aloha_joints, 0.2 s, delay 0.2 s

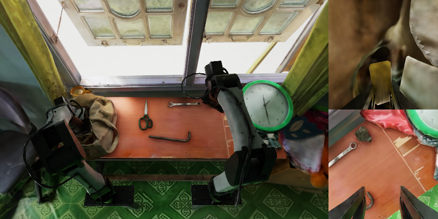R joints 7 89 89 -74 14 40, 328 -234 212, 29 -22 -93, -58 -81 1, 44. L joints 30 101 64 -50 6 16, 285 374 36, 11 -5 -99, 23 -97 8, 22. Camera -96 -20 894, 51 1 -86, -1 -100 -2
[0.518, 1.762, 1.123, -0.869, 0.101, 0.280, 0.22, 0.118, 1.553, 1.554, -1.294, 0.251, 0.698, 0.44]

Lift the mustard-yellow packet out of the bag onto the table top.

[0.548, 1.703, 1.309, -1.041, 0.075, 0.299, 0.19, 0.118, 1.553, 1.554, -1.294, 0.251, 0.698, 0.45]
